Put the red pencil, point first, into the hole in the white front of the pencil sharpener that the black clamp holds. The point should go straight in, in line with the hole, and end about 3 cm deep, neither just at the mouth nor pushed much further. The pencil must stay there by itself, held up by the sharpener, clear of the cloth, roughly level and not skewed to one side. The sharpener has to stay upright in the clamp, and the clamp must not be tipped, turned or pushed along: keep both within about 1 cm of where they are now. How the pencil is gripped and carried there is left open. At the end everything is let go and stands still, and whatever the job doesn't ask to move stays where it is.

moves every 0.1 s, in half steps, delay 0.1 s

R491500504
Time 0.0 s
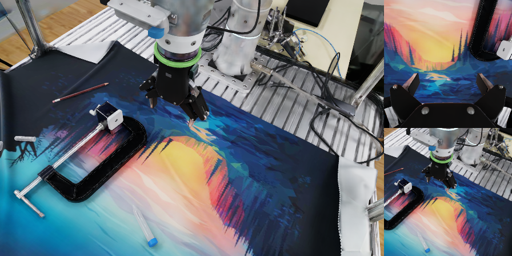C552 R502628353501600503589501455097e548477451

R482500510500502500500
R457500521500508500490
R436500532500512500490
R409500546500516500478
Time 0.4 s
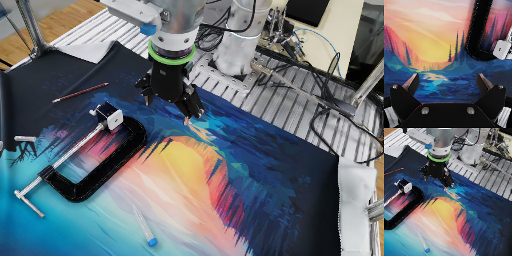C552 R498628355501600503588501453093e547477452

R394500555500518500487
R382504560497522501476
R376506563497524501487
R376518566500524500478
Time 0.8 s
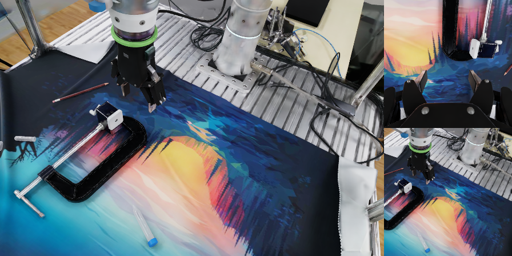C552 R476629366501600502582501443065e545478450

R375526565500522500487
R377536564500522500481
R379542565500522500490
R382550564500522500485
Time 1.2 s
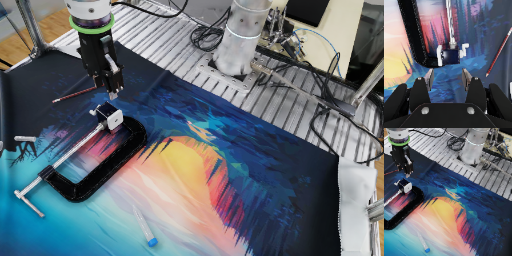C552 R456633376501600501575500434049e539479444

R382554564502522501493
R385558564502520501490
R386562562500518500500
R392566559500518500500
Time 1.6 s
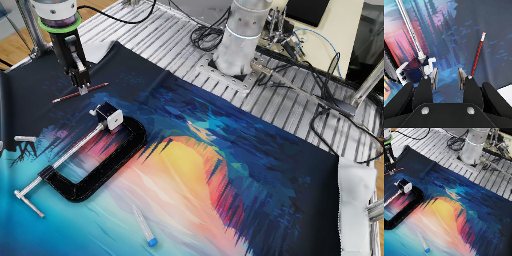C552 R435644386501600501566500425036e528485434

R396566556502518501500
R419562545502512501500
R434556535502508501500
R463542519
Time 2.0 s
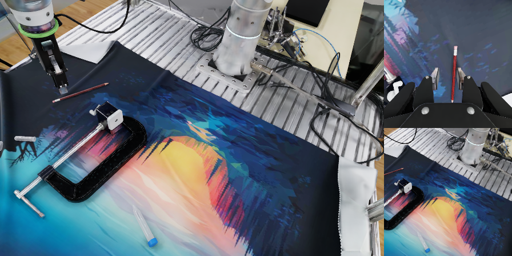C552 R417657396501600501559500419034e515493425

R480532509
R493516503
R499508502
hold
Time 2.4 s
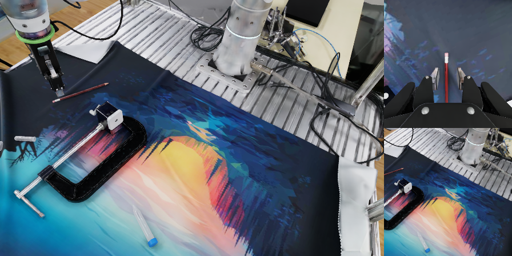C552 R414661398501600502558501419034e511497423

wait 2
R499512497
R499522497
R503538499
R502550501498502499500
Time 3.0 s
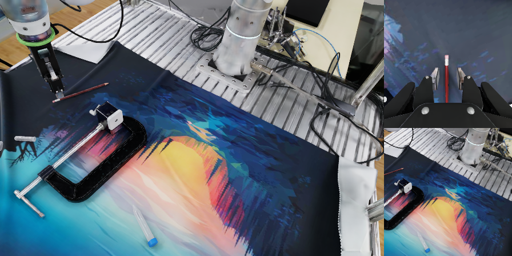C552 R414663397500600501558501419034e510498422

R503544502
R504532505
R500514500500500500466
R501504498500500500466
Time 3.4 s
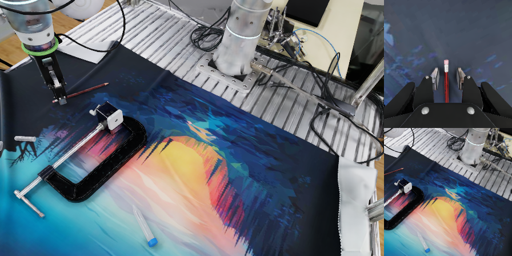C552 R414670398501600500557500418034e507501420

R498500499500500500467
R498500499500500500482
R498500499500500500494
R500500500500500500494
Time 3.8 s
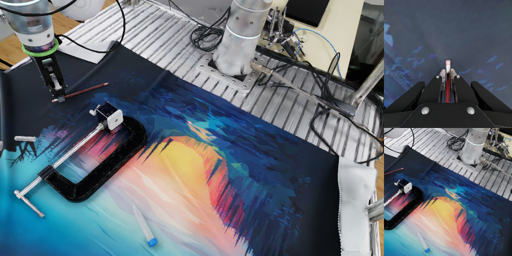C552 R414671397501600500557500418007e506501420

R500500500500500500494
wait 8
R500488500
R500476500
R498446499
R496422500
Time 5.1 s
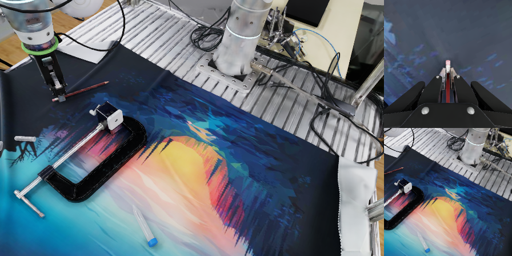C552 R415668398502600501557500418007e508499421

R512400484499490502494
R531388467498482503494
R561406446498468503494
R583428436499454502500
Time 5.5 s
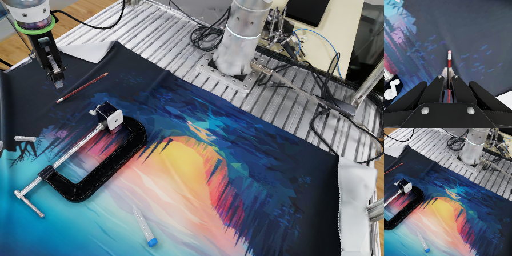C552 R419651395500600501564501423001e517491428

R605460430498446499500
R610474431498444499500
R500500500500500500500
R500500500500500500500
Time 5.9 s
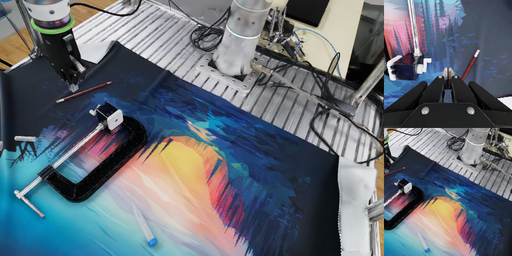C552 R435643382500600500583500445001e527485434

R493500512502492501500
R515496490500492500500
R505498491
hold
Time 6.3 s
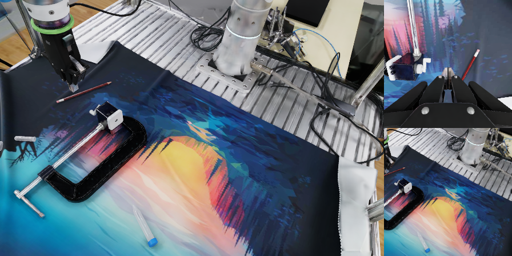C552 R434643385500600501585500447001e526485434

hold
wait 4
R494500506500504500534
R488500512500508500534
R472500523500520500534
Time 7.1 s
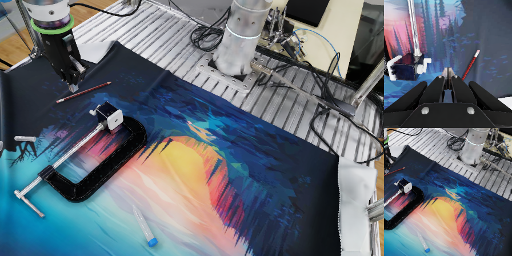C552 R433643384500600501585501447007e526485434

R459500534500528500521
R437502551500536500508
R424502560500544500500
R433544553502538501500
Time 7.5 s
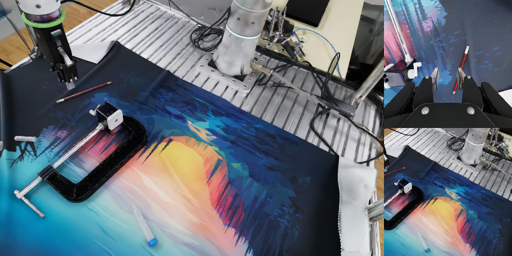C552 R426643390500600500572500431035e523487432

R450586540502526501500
R485614526502512497500
R502616520502504497500
R504592509
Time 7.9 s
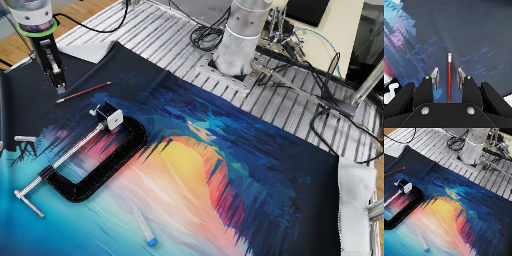C552 R417657396499600500561501421035e515493425

R510574506
R506548506
R503532507
R500516504500502500466
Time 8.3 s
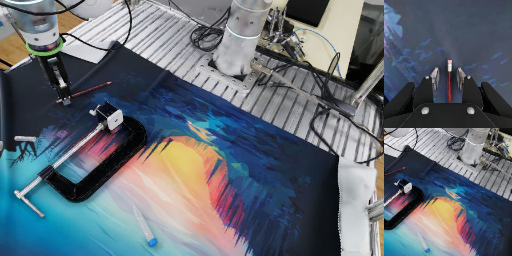C552 R418669397500600501561501421035e509499421

R501506503500502500466
R502502501500502500466
R502502501501502498482
R500502500500502500494
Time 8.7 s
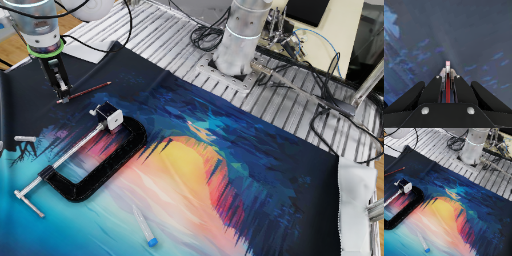C552 R418670397500600501561501421007e508499420

R500502500500500500494
R502502501500500500494
hold
hold
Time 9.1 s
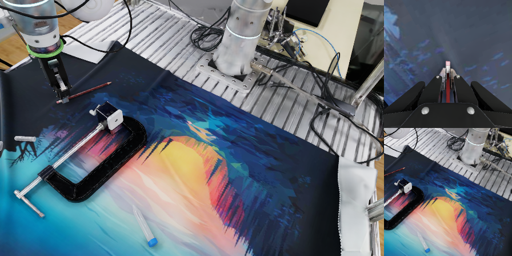C552 R417670397500600501561501421007e509499420

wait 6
R502490501
R502480501
R497448501
R491422499
R504396481498492503494
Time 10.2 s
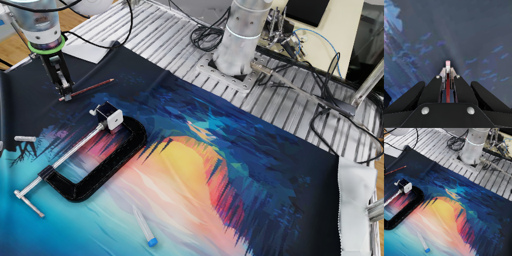C552 R420664398501600502561501420007e513495424

R521386468498484503494
R553402448496468502494
R573424437496456502494
R595454431498450499494
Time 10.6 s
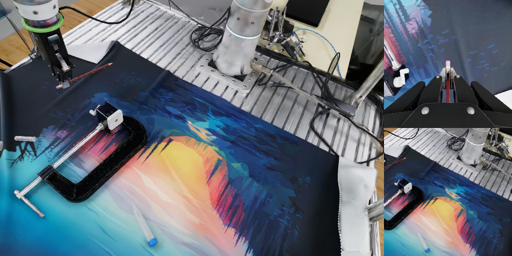C552 R425648392500600501572501431007e522488431

R601470430500446500494
R598484431500444500494
R601492430498444499494
R600496432498444499494
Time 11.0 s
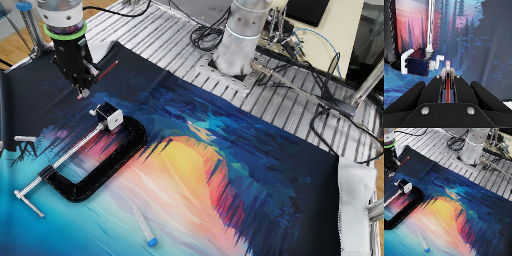C552 R444643379500600501593501463007e530483436

R597496432500444500494
R597494432499444502494
R598494431499442502494
R600496432500442500494
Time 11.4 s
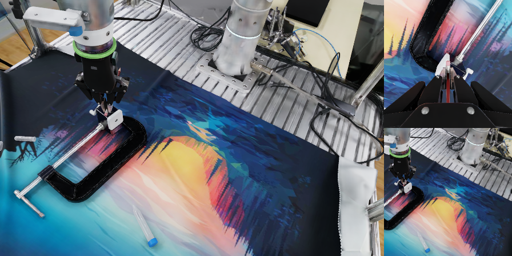C552 R462643367499600501600501501007e535481438

R598496431500442500494
R596496430498444499494
R598496431498444499494
R595500431499442502494
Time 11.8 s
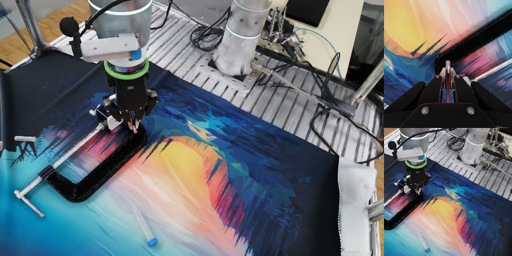C552 R480643355500600501592500540007e538481438

R595506431499440502494
R591528438500444500494
R582546445500448500494
R547564472501468498494
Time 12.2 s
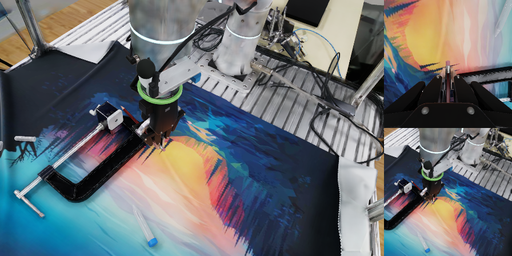C552 R497646343499600500568501573007e538482434

R517572499501486498494
R489554519
R480530525
R479508511
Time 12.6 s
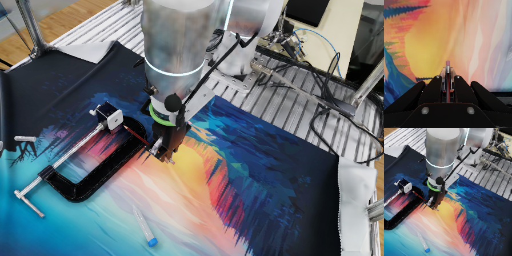C552 R502657342500600500560500580007e536485427

R486500501
R492498498
R492496498
R493496496
R493496496
R495496497
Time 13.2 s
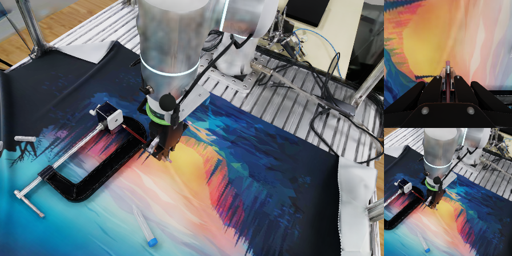C552 R500658343500600500560500580007e535485427

R495496497
R497498498
hold
hold
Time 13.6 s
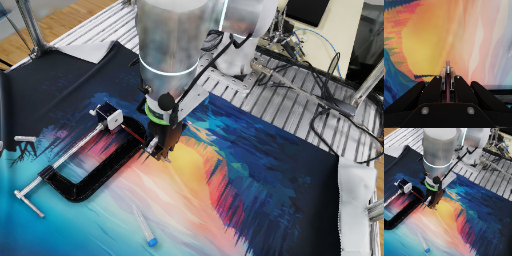C552 R500657343500600500560500580007e535485427

hold
R495498504
R488498509
R483498513
R483500516
R485502517
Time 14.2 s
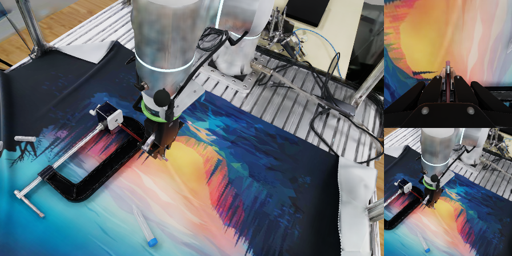C552 R497657344499600500560501580007e535485428

R485502517
R482502517
R482502517
R482502517
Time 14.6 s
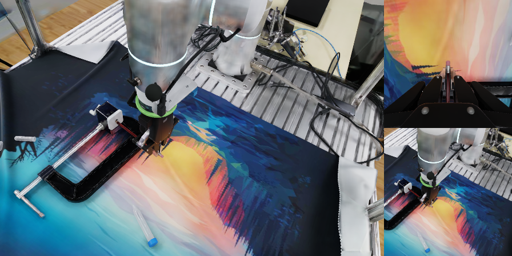C552 R494657347499600500559501580007e534485429

R483502516
R485502514
R487502513
R492500509
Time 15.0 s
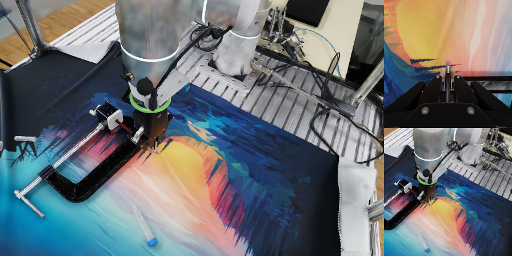C552 R491657349499600500560501580007e533484429

R497500505
hold
hold
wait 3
R502502501500500500520
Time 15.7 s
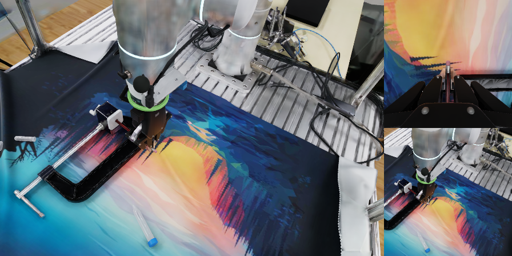C552 R490657350499600500560501580007e533484430

R502502501500500500520
R502500501500500500520
R500500500500500500509
hold
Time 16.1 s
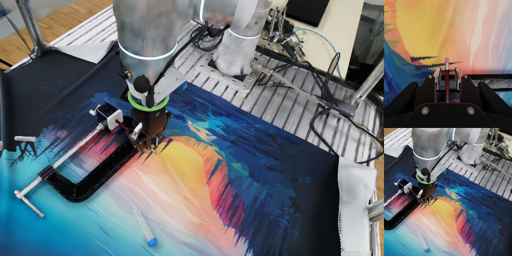C552 R490657350500600500560500580027e533484430

hold
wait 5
R500492500500500500511
R500482500500500500511
R505460503500500500539
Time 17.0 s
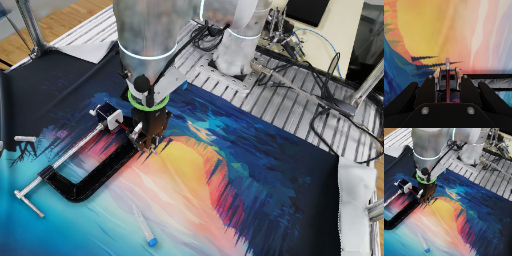C552 R490657351500600500560500580031e534484431

R508440502499500502530
R525424513497498501540
R538418525497498501540
R543432533497500501534
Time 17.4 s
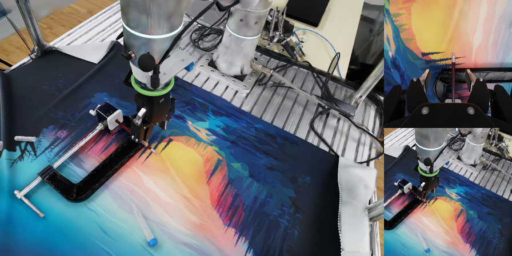C552 R493646354500600501560499580070e539481439

R543446533497500501521
R534470530499498502509
R523486521
R514496511
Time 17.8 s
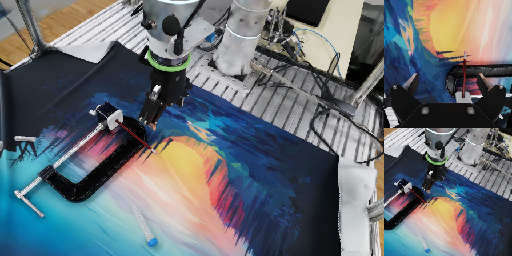C552 R500637359499600499560501580097e546477452

R507500504
R504500500
R503500499
hold
R504498498
R504498498
hold
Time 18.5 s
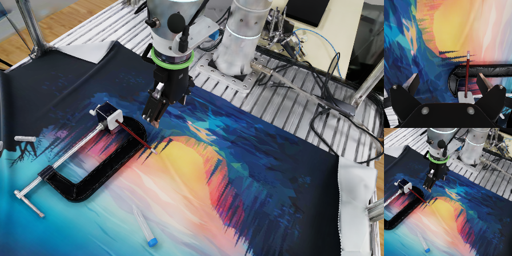C552 R501637361499600500560501580097e547477453

hold
hold
hold
hold
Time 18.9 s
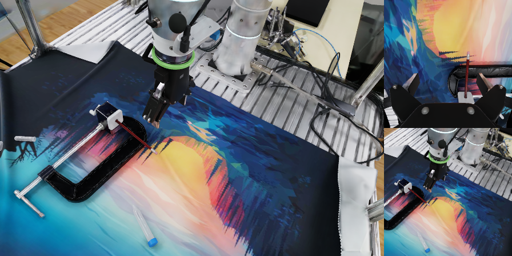C552 R501637360499600500560501580097e547477453

hold
hold
hold
hold
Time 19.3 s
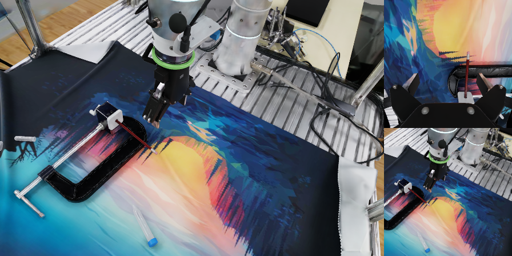C552 R501637360499600500560501580097e547477453

hold
hold
hold
hold
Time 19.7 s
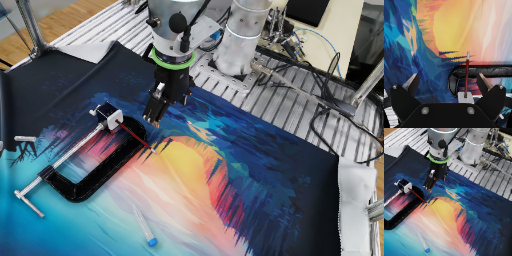C552 R501637360499600500560501580097e547477453

done
